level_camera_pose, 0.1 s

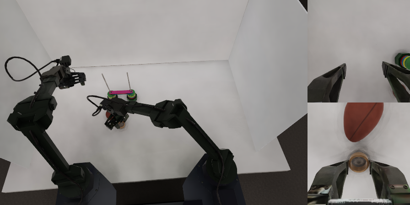R -188 940 429, 0 100 0, 60 0 80, 39. L -418 799 589, -7 94 33, 98 0 21, 67. Camera 960, -1 86 52, 100 1 0
R453735357500600500560500580039 L395700397493594533598500521067

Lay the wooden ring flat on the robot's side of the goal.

R454736357501600499560500580028 L395700397493594533598500521068
